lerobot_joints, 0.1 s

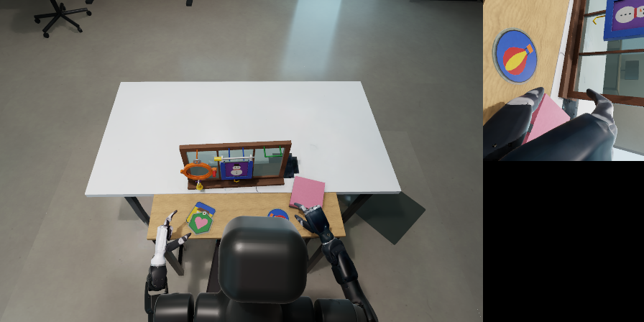R joints -5 -33 12 -9 -48 -16 -17, 413 -181 112, 63 64 -44, 43 19 88, 55, tips 3 81 170, 1 151 182, -12 97 120, -32 101 120, -51 103 118. L joints 16 18 15 -24 1 -13 -4, 320 265 152, 58 -81 -5, 72 48 50, 90, tips -15 89 159, -17 189 156, 5 116 106, 20 117 104, 41 119 104. Camera -81 41 1200, 56 1 -83, 3 -100 1
{"right_j1.pos": -4.7, "right_j2.pos": -32.5, "right_j3.pos": 12.4, "right_j4.pos": -9.1, "right_j5.pos": -48.0, "right_j6.pos": -15.6, "right_j7.pos": -16.8, "right_grip.pos": 61, "right_thumb_x.pos": 3.1, "right_thumb_y.pos": 81.1, "right_thumb_z.pos": 170.2, "right_index_x.pos": 1.2, "right_index_y.pos": 150.8, "right_index_z.pos": 182.5, "right_middle_x.pos": -12.0, "right_middle_y.pos": 96.7, "right_middle_z.pos": 120.1, "right_ring_x.pos": -32.1, "right_ring_y.pos": 100.8, "right_ring_z.pos": 119.7, "right_little_x.pos": -50.6, "right_little_y.pos": 103.1, "right_little_z.pos": 118.4, "left_j1.pos": 16.1, "left_j2.pos": 18.0, "left_j3.pos": 15.2, "left_j4.pos": -23.8, "left_j5.pos": 1.2, "left_j6.pos": -13.4, "left_j7.pos": -4.1, "left_grip.pos": 100, "left_thumb_x.pos": -14.8, "left_thumb_y.pos": 89.1, "left_thumb_z.pos": 159.2, "left_index_x.pos": -16.6, "left_index_y.pos": 188.8, "left_index_z.pos": 155.7, "left_middle_x.pos": 4.7, "left_middle_y.pos": 115.9, "left_middle_z.pos": 106.3, "left_ring_x.pos": 20.2, "left_ring_y.pos": 116.6, "left_ring_z.pos": 103.6, "left_little_x.pos": 41.1, "left_little_y.pos": 119.2, "left_little_z.pos": 104.4}

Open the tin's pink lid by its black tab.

{"right_j1.pos": -5.9, "right_j2.pos": -36.5, "right_j3.pos": 15.5, "right_j4.pos": -9.7, "right_j5.pos": -54.5, "right_j6.pos": -12.7, "right_j7.pos": -18.3, "right_grip.pos": 49, "right_thumb_x.pos": 2.9, "right_thumb_y.pos": 82.6, "right_thumb_z.pos": 169.9, "right_index_x.pos": 1.1, "right_index_y.pos": 148.2, "right_index_z.pos": 182.6, "right_middle_x.pos": -12.0, "right_middle_y.pos": 96.7, "right_middle_z.pos": 120.1, "right_ring_x.pos": -32.1, "right_ring_y.pos": 100.8, "right_ring_z.pos": 119.7, "right_little_x.pos": -50.6, "right_little_y.pos": 103.1, "right_little_z.pos": 118.4, "left_j1.pos": 16.1, "left_j2.pos": 18.0, "left_j3.pos": 15.2, "left_j4.pos": -23.8, "left_j5.pos": 1.2, "left_j6.pos": -13.4, "left_j7.pos": -4.1, "left_grip.pos": 100, "left_thumb_x.pos": -14.8, "left_thumb_y.pos": 89.1, "left_thumb_z.pos": 159.2, "left_index_x.pos": -16.6, "left_index_y.pos": 188.8, "left_index_z.pos": 155.7, "left_middle_x.pos": 4.7, "left_middle_y.pos": 115.9, "left_middle_z.pos": 106.2, "left_ring_x.pos": 20.2, "left_ring_y.pos": 116.6, "left_ring_z.pos": 103.6, "left_little_x.pos": 41.1, "left_little_y.pos": 119.2, "left_little_z.pos": 104.4}
